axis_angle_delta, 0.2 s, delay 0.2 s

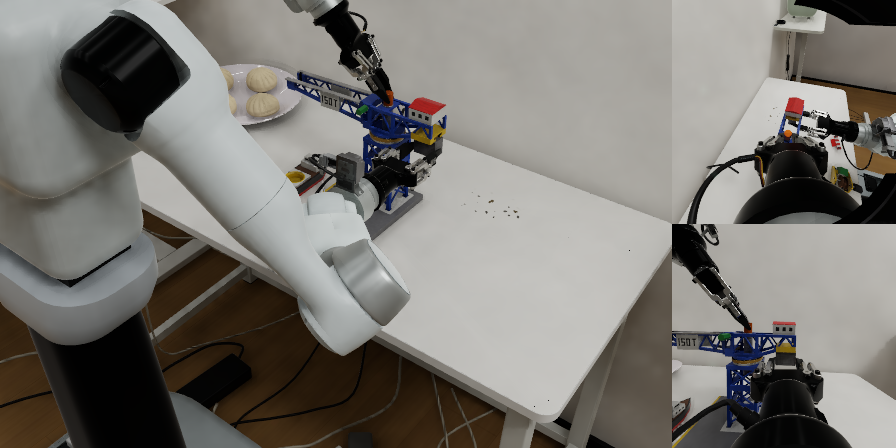R 613 -205 165, 100 -1 -2, -1 -100 3, 46. L 617 -113 239, 15 -59 -79, -97 -25 0, 18. Camera -436 -816 919, 62 49 -61, 62 -79 0

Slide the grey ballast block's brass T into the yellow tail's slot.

right position: 0.0 -0.1 0.1; rotation: 0.62 -0.78 0.09 0.5; gripper: 6.0
left rotation: -0.65 0.27 -0.71 0.1; gripper: 3.6
